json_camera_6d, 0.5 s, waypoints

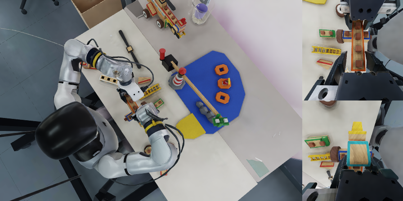R -57 67 782, -29 16 94, -79 52 -33, 31. L -89 -4 756, 9 62 78, -78 53 -33, 44. Camera 900, 0 -19 -98
{"right": {"position": [-0.057, 0.067, 0.782], "rotation": [0.540, 0.841, 0.023, -0.790, 0.517, -0.331], "gripper": 0.031}, "left": {"position": [-0.089, -0.004, 0.756], "rotation": [0.616, 0.583, -0.530, -0.783, 0.527, -0.331], "gripper": 0.044}}

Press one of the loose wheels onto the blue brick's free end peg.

{"right": {"position": [-0.057, 0.067, 0.782], "rotation": [0.540, 0.842, 0.021, -0.791, 0.516, -0.330], "gripper": 0.000}, "left": {"position": [-0.087, 0.015, 0.773], "rotation": [0.612, 0.579, -0.538, -0.787, 0.518, -0.336], "gripper": 0.044}}
